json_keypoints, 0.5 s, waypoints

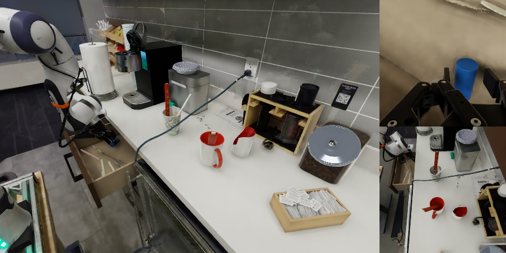R 423 360 50, 36 -11 -93, -50 82 -28, 48. Camera 245 -581 722, 52 65 -55, 78 -62 1
{"arm": {"points": [379.9, 373.1, 161.4, 439.9, 332.4, 59.8, 406.1, 388.5, 40.3]}}

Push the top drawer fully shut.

{"arm": {"points": [286.0, 393.0, 279.7, 360.1, 348.5, 189.7, 313.6, 386.7, 158.2]}}
